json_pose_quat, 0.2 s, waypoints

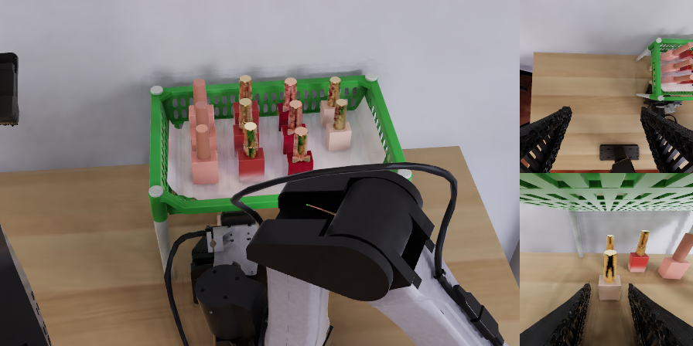R 338 58 29, 100 2 -9, 2 -100 0, 51. L 283 311 300, 47 -2 -88, 1 -100 2, 94. Camera -250 64 742, 70 -6 -71, -8 -100 0
{"right": {"position": [0.338, 0.058, 0.029], "rotation": [0.009, -0.737, -0.008, -0.676], "gripper": 0.051}, "left": {"position": [0.283, 0.311, 0.300], "rotation": [0.010, 0.970, 0.006, 0.244], "gripper": 0.094}}

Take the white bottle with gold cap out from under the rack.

{"right": {"position": [0.341, 0.058, 0.033], "rotation": [0.009, -0.737, -0.005, -0.676], "gripper": 0.052}}
